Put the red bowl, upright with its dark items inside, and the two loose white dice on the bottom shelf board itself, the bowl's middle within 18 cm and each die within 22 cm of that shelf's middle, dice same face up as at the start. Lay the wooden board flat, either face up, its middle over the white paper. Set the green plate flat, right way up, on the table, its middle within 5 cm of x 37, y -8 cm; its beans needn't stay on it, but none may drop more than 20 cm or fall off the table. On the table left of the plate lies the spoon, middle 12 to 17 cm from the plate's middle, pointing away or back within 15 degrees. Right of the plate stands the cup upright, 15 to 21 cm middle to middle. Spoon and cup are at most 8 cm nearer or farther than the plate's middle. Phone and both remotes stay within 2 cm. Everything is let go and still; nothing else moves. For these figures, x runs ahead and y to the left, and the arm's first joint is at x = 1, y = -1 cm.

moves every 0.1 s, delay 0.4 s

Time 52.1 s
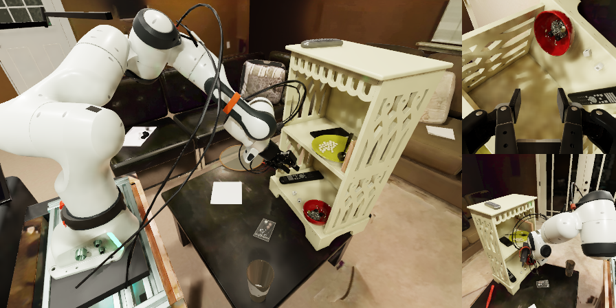C536 R560644423577563492447571545048e439529418

R495456487486481495500e496450470
R504469487489484496500e508460471
R515486488493490499500
R523500489496493500500
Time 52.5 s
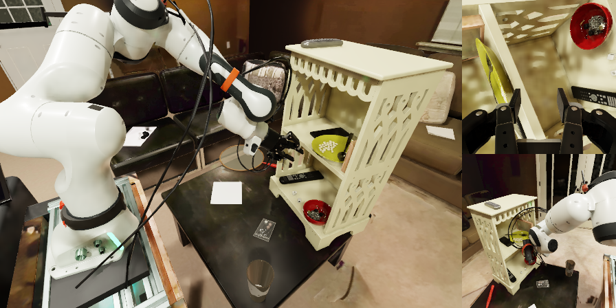C536 R561629424584555501446583516048e435517415

R523505490498497502500
R520506492e530495484
R513503493e521494487
R506500493
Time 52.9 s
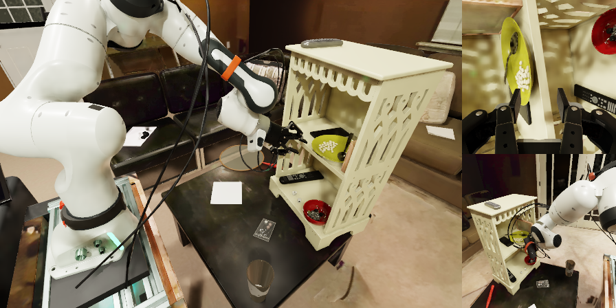C536 R564621424586550508450587496048e436510411

R502497492
R499496491
R498496490
R498497489
